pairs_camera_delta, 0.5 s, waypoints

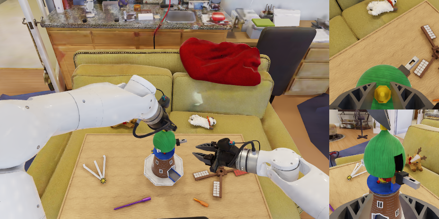R 128 164 836, -82 -7 56, 49 -58 65, 34. L 0 71 849, 28 36 89, 82 40 -42, 16. Camera 979, 2 -74 -68

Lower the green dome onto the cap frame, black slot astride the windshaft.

R: position x=+0 y=+0 z=+0 grip=+1 | L: position x=+0 y=+4 z=+6 rotation rx=+0.2 ry=+0.1 rz=-0.2 grip=-16
